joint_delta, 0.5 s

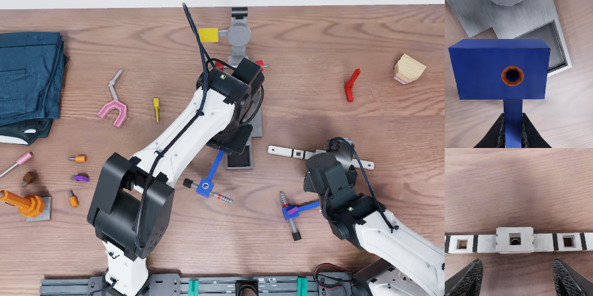R joints 29 71 21 -2 27 30, 278 -187 54, 70 -14 -70, -19 -98 1, 51. L joints -34 112 92 -71 1 -8, 305 50 103, -3 0 -100, -41 -91 1, 11. Camera 22 55 891, 33 0 -94, -1 -100 0

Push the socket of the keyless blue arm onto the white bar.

R458601498609460468501 L503494499500500499489
